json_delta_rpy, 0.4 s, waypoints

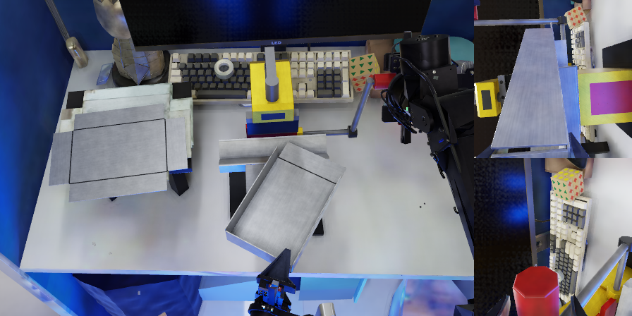R 561 -219 319, 77 1 -64, -64 -1 -77, 40. L 312 -27 170, 94 -34 -3, -2 4 -100, 40. Camera 3 3 1011, 52 5 -85, -2 -100 -7

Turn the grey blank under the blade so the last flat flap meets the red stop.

{"right": {"position": {"x": 0.2, "y": -0.2, "z": 0.2}}, "left": {"position": {"x": 17.1, "y": -30.3, "z": 9.2}, "rotation": {"roll": -2.1, "pitch": -0.8, "yaw": 25.7}, "grip": 0.01}}
